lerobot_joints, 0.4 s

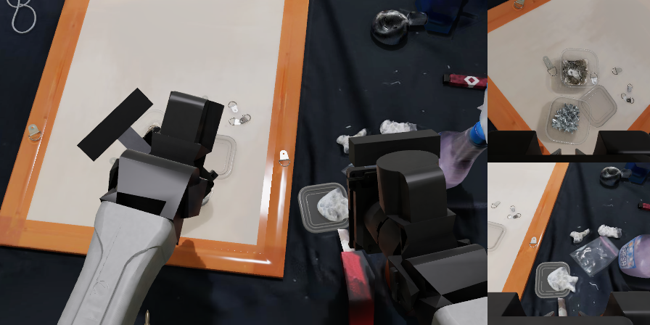R joints 10 103 81 -24 4 4, 459 -157 125, 69 4 -73, 7 -100 1, 28. L joints -19 131 125 -59 -21 -59, 508 80 120, 50 20 -84, 65 -73 21, 16. Camera 217 13 836, 42 -2 -91, -4 -100 0
{"right_j1.pos": 10.2, "right_j2.pos": 103.3, "right_j3.pos": 80.9, "right_j4.pos": -24.4, "right_j5.pos": 4.4, "right_j6.pos": 4.3, "right_grip.pos": 38, "left_j1.pos": -19.1, "left_j2.pos": 130.9, "left_j3.pos": 125.5, "left_j4.pos": -58.8, "left_j5.pos": -20.6, "left_j6.pos": -59.0, "left_grip.pos": 22}

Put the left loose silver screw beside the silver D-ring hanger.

{"right_j1.pos": 6.8, "right_j2.pos": 93.2, "right_j3.pos": 74.6, "right_j4.pos": -25.6, "right_j5.pos": 1.6, "right_j6.pos": 1.0, "right_grip.pos": 38, "left_j1.pos": -18.5, "left_j2.pos": 139.5, "left_j3.pos": 134.0, "left_j4.pos": -63.5, "left_j5.pos": -20.0, "left_j6.pos": -63.1, "left_grip.pos": 22}
